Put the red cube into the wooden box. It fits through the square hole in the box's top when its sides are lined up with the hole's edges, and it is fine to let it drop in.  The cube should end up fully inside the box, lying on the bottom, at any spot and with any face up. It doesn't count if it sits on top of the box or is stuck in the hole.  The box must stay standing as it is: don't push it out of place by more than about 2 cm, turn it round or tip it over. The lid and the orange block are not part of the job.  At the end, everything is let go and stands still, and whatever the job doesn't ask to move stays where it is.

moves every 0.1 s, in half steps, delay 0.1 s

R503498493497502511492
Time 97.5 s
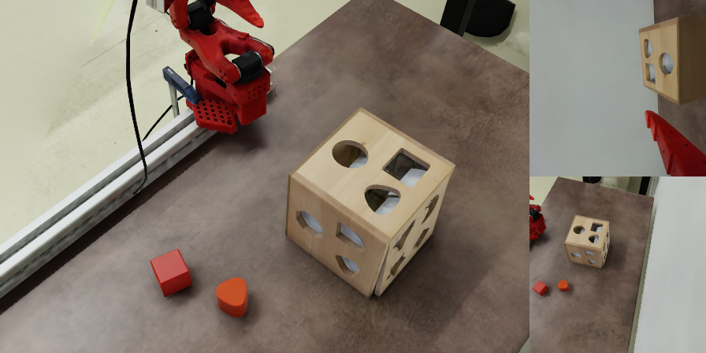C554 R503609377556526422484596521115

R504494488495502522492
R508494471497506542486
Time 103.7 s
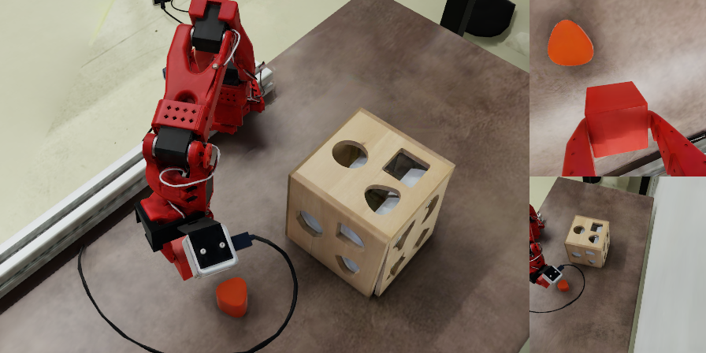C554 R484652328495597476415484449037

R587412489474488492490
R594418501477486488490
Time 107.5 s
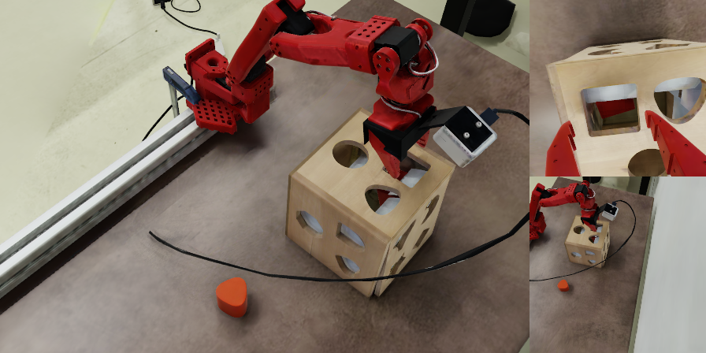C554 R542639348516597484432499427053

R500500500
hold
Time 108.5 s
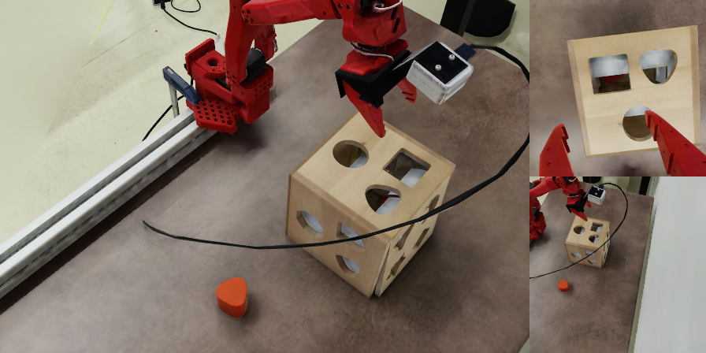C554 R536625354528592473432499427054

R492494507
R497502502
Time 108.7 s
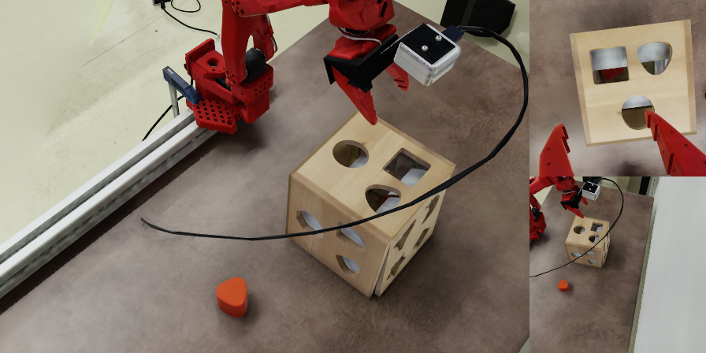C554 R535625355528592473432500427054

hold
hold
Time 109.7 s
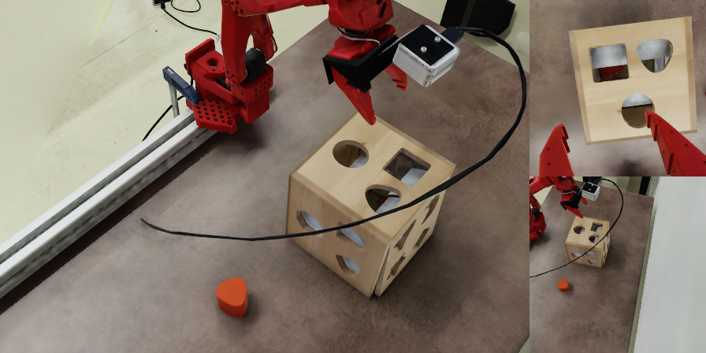C554 R535625355528592473432500427054

hold
hold
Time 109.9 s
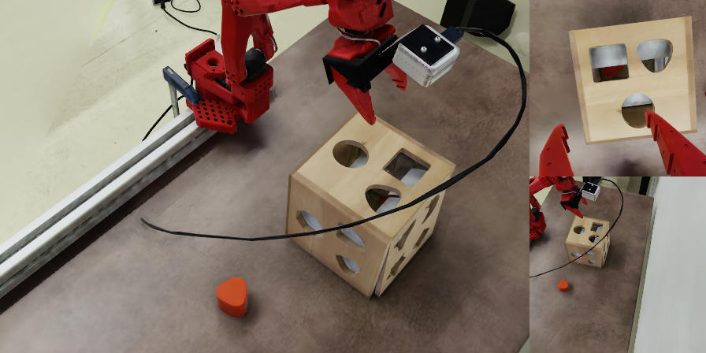C554 R535625355528592473432500427054

hold
hold
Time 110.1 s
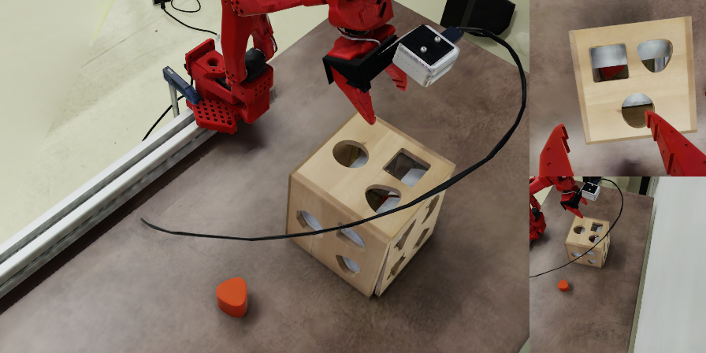C554 R535625355528592473432500427054

hold
hold
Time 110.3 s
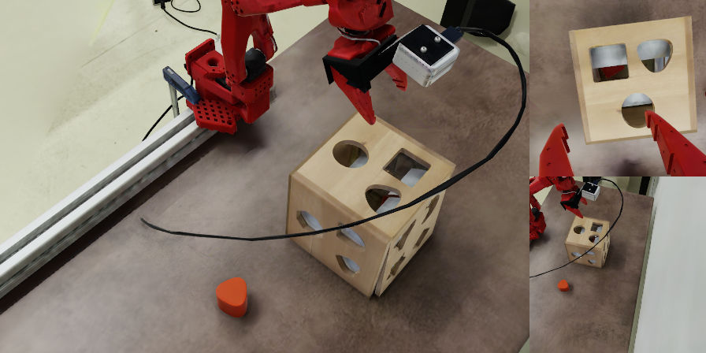C554 R535625355528592473432500427054

done
